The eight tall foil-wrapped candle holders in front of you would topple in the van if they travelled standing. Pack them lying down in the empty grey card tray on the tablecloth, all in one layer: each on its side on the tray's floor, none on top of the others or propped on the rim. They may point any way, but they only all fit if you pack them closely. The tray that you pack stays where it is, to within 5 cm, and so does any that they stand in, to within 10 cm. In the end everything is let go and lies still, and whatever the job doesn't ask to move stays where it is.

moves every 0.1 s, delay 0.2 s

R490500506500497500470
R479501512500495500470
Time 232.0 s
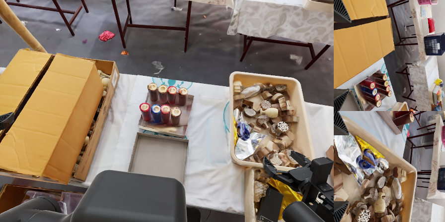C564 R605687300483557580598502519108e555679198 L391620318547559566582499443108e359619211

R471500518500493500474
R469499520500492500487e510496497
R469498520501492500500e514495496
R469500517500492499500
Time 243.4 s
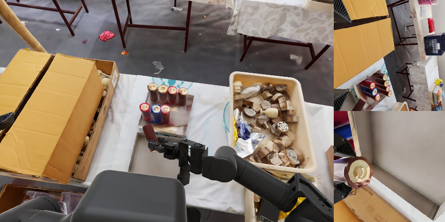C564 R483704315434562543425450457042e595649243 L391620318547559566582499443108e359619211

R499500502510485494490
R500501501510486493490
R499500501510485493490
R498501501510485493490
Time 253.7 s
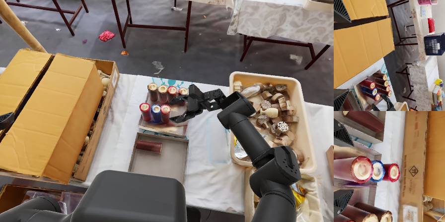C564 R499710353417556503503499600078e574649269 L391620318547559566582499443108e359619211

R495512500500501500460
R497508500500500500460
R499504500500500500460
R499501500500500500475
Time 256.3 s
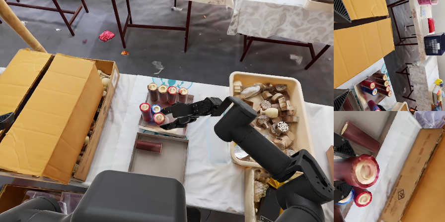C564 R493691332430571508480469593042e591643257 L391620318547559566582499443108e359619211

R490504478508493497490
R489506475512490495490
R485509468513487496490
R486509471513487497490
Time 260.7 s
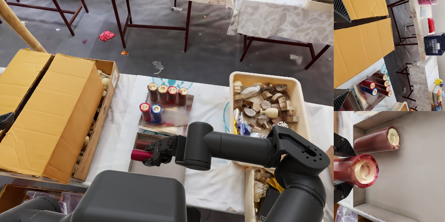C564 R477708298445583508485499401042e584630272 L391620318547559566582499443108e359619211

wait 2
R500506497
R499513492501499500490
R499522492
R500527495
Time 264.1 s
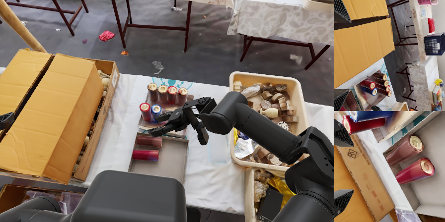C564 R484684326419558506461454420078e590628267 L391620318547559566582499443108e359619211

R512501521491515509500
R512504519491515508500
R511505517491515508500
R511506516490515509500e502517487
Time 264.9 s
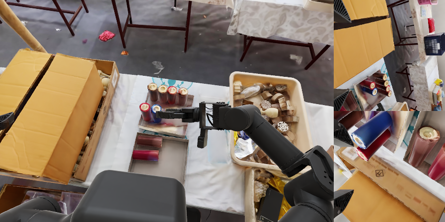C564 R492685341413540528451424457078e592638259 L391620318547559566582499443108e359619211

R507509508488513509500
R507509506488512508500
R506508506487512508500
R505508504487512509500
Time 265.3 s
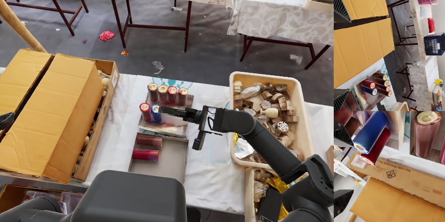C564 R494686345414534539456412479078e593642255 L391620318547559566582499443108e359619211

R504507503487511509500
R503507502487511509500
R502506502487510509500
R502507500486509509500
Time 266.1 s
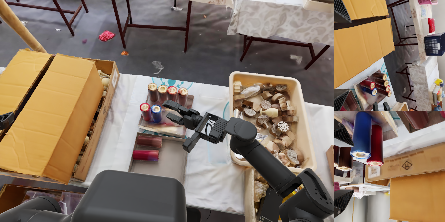C564 R496690349420530553483405527078e592650247 L391620318547559566582499443108e359619211

R499504499485508509500
R499504499485507509500
R500503499485506509500
R499503499484506509500
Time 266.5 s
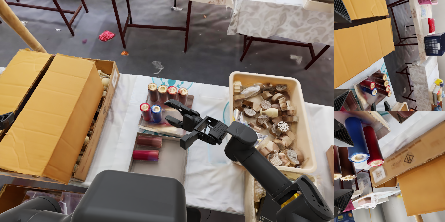C564 R497692350423531556500413549078e591653244 L391620318547559566582499443108e359619211

R500503499484506508500
R499502498484504508500
R499502499483503508500
R499502500483503508500
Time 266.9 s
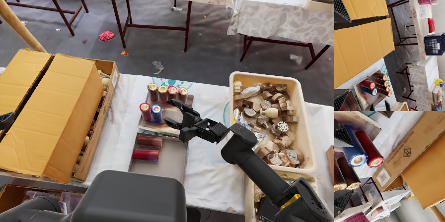C564 R497693350423535554515428568078e590655243 L391620318547559566582499443108e359619211

R499501500484503508500e494507499
R499501500483503507500e494507500
R499501499483504508500
R499500499484504507500
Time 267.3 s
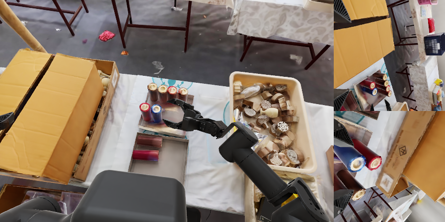C564 R497695350422540548526451583078e589656243 L391620318547559566582499443108e359619211

R499502499483504507500
R498500500484505508500
R499498501485505508500
R499499500484505507500
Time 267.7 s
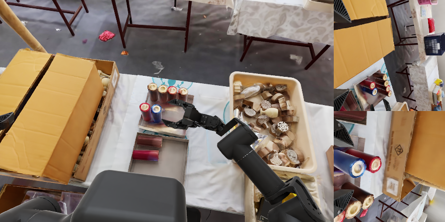C564 R497696350421543543537477590078e587657244 L391620318547559566582499443108e359619211

R500499501487504506500
R499497501491503505500e494505501
R500499501495502503500e495505499
hold
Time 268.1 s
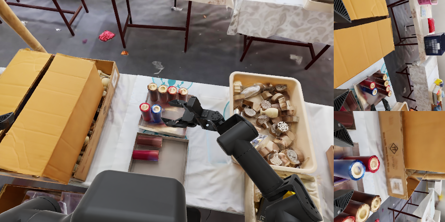C564 R497696350419544540543498590078e586658245 L391620318547559566582499443108e359619211

hold
hold
R496507501
R491512503
R486522504
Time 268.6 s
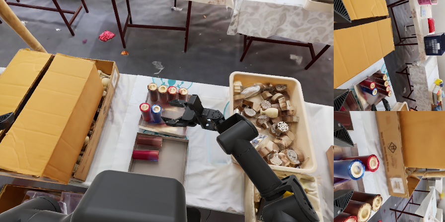C564 R497696350419543540544500590078e584660246 L391620318547559566582499443108e359619211

R483528506
R483529506
R483527506
R487521506
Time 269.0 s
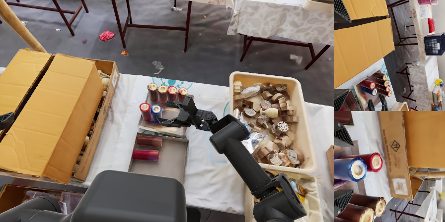C564 R490706353419543540544500590078e578663248 L391620318547559566582499443108e359619211

R490516504
R495509503500500499460
R498505502500500499460
R500501502501500500460
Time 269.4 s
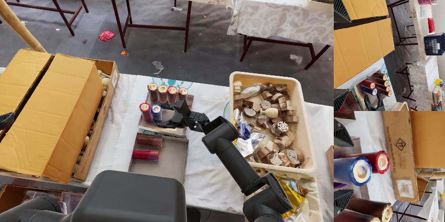C564 R486712354419543539544501590071e573665251 L391620318547559566582499443108e359619211

R500500501501500500475e497503498
R501498500500500499484
R502495499500501500484
R504489499500500500484
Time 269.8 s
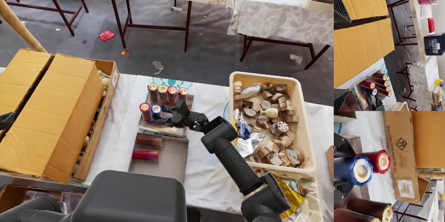C564 R486713355419544539544500590043e573666251 L391620318547559566582499443108e359619211

R506485499
R504477500
R502471500
R501480502
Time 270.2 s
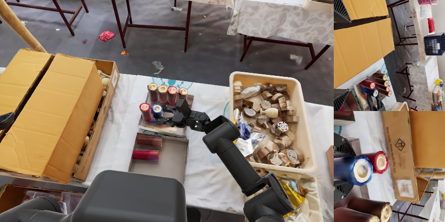C564 R488708353419544539544501590043e575665250 L391620318547559566582499443108e359619211

R501491503
R501498501
hold
R501498501
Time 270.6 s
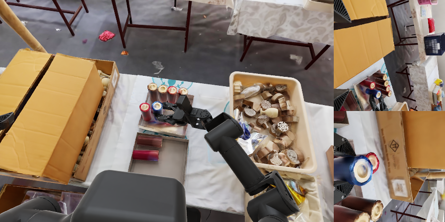C564 R488703354419544539544500590043e577663249 L391620318547559566582499443108e359619211

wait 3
R503483495497503501490
R505467490493505502490
R510464481489507503490
R514470474486509503490
R516482469486509503490
R516491468486509504490
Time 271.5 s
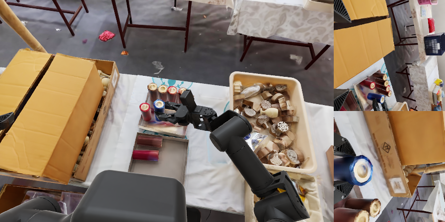C564 R492690346422548540553517583043e581662246 L391620318547559566582499443108e359619211

R512499479491506502490e498509484
R512503480490506502490e494512485
R511504472485508504490
R514507472484510503490
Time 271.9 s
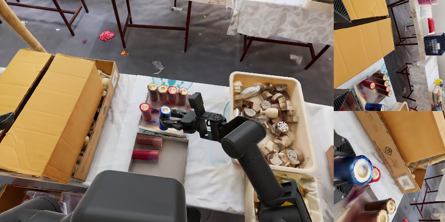C564 R497688336424552540561532573043e582664240 L391620318547559566582499443108e359619211

R513509476484510503490
R511510478484510503490
R510510481484511503490e492508492
R508510484484511503490e503500493
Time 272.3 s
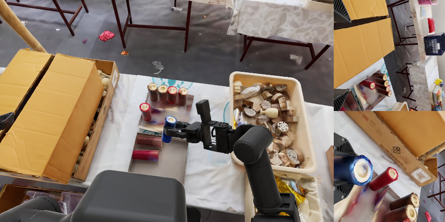C564 R503692325429559537569549553043e578669235 L391620318547559566582499443108e359619211

R512516485483511501490
R507515485483510502490
R506515486483510501490e519489492
R505514487483510500490e519487494
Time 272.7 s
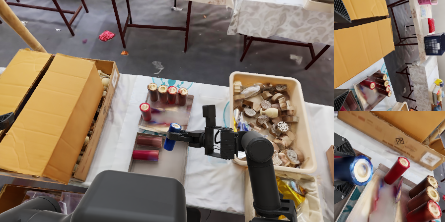C564 R506695319432565535573562529043e579669233 L391620318547559566582499443108e359619211

R505514487483510499490
R502511490483510500490
R502510491484510500490
R502509493484510500490
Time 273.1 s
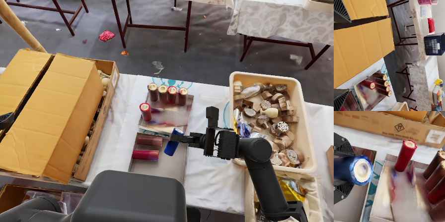C564 R508699315437572528576566500043e583666231 L391620318547559566582499443108e359619211

R501508493484510500490
R500507494485511499490
R500506495485511499490
R497505494485511500490e505495503
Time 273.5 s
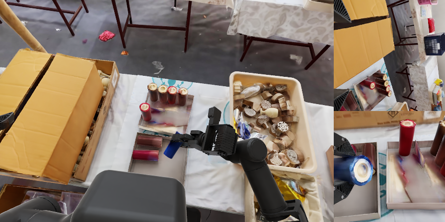C564 R510702313442579521574561473043e584665231 L391620318547559566582499443108e359619211

R498505495485512500490e508492505
R501504496486511498490
R499504496487511498490
R497503497487512499490e502496507
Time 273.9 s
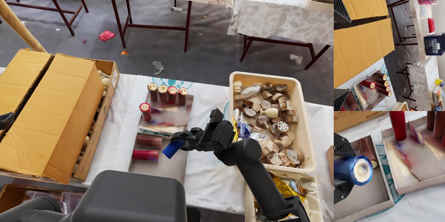C564 R511704311447584513567551447043e585664232 L391620318547559566582499443108e359619211

R497503496487513499490e506493509
R500503498488513497490
R498503497488513497490
R497502498489514498490e500497509
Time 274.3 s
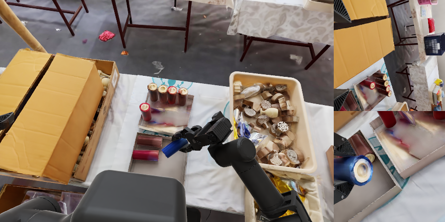C564 R511705311451587507555537425043e585663235 L391620318547559566582499443108e359619211

R497502498490515499490e504493510
R500503499490515498490
R498503498490515498490
R497502498492515499490
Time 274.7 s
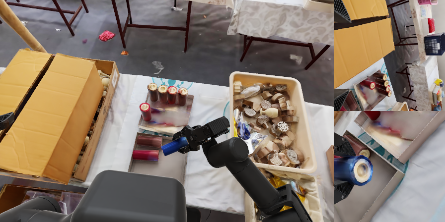C564 R512706310455589503537522409043e584663238 L391620318547559566582499443108e359619211

R496502498492516499490e502495510
R497504498492517500490e504492511
R500502500494516499490
R499502499494517500490
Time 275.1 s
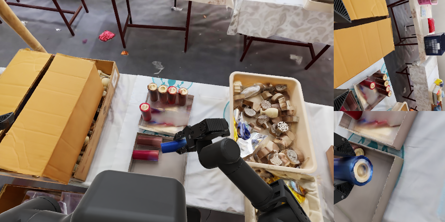C564 R511707310457590503512509401043e582664241 L391620318547559566582499443108e359619211

R497502499494517502490
R497503498496512502490e502496505
R497503498497508501490e506492506
R501501500499504499490
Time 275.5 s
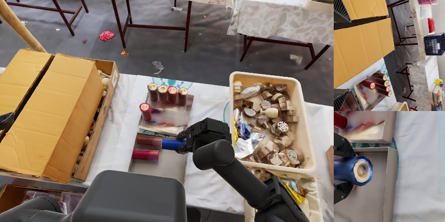C564 R510708309456589506489501401043e581664243 L391620318547559566582499443108e359619211

hold
hold
hold
hold
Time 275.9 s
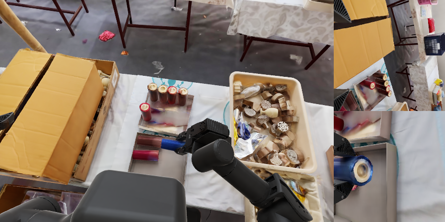C564 R511708309457590506485500401043e582661246 L391620318547559566582499443108e359619211

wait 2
R502502501499500493490
R503504501498500486490
R500503501497499483490
R500503501497499482490e491467551
R500515502499499489490e494481528
R501526504501498496490
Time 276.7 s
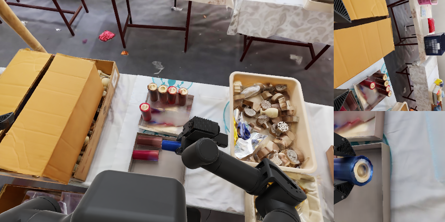C564 R511711309477597502484498401043e579657256 L391620318547559566582499443108e359619211

R499522498
R496510497
R497510501501501508490e509507483
R499517500502501515490e516517460
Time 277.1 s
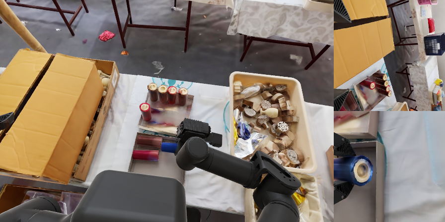C564 R511717310481598502486499401043e579656257 L391620318547559566582499443108e359619211

R506519498502501516490
R505520496501501516490
R507514496500502510490
R507509497499502504490e496512480
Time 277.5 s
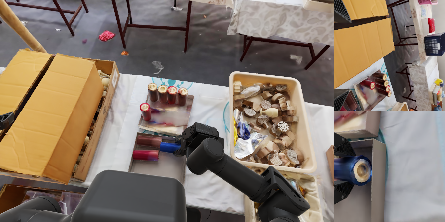C564 R510723310459591506487501401043e582661246 L391620318547559566582499443108e359619211

R502503499499501501514e492511489
R499503498499501501507
R499500500500500501505
hold
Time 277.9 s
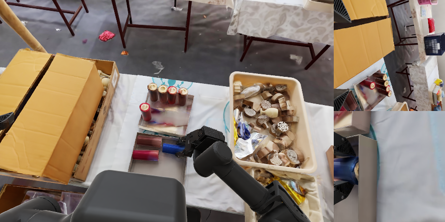C564 R511725310456590506486500401050e582664239 L391620318547559566582499443108e359619211

R502490504
R502481507
R502466513
R502459513
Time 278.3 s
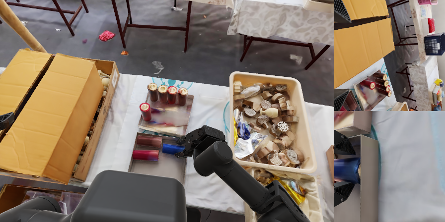C564 R512722311456590506486499401050e582663241 L391620318547559566582499443108e359619211

R492453518506497498529
R482452520511494496529
R474463519512491496522
R474476519512491496508
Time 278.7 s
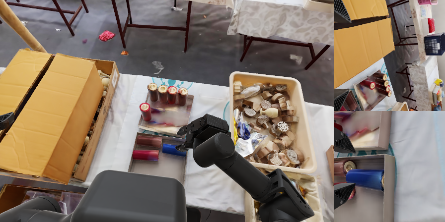C564 R509704317458590511489507401071e582659250 L391620318547559566582499443108e359619211

R478484516510492497500e496485523
R477487517511491496500e496483523
R477487522513490495500
R480491515509492497500
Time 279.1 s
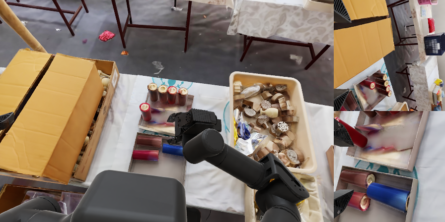C564 R500697325462590521501523403078e579654259 L391620318547559566582499443108e359619211

R482494514509491496500
R478494519512488495500
R476495519513487494500
R480497517513487493500e494488515
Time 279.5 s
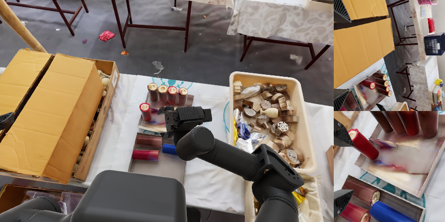C564 R491693332463588530518538409078e576650265 L391620318547559566582499443108e359619211

R483499513512487493500e496487512
R486499513512487492500
R488501510512486491500
R490501508511486491500
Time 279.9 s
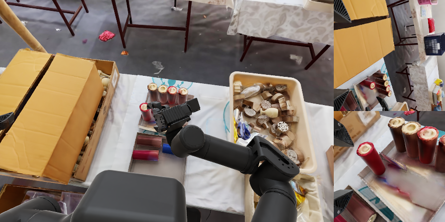C564 R483692338465585539538551423078e574646271 L391620318547559566582499443108e359619211

R493501507510487490500
R494501507511487490500
R495501506511487490500
R497502504510488489500
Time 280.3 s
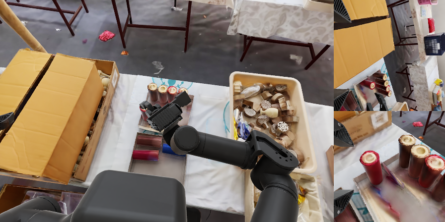C564 R479692341468582546559556442078e573642274 L391620318547559566582499443108e359619211

R497502504509488488500
R496502503509487487500e496494506
R498501504510488487500e495495505
R498503503509489488500
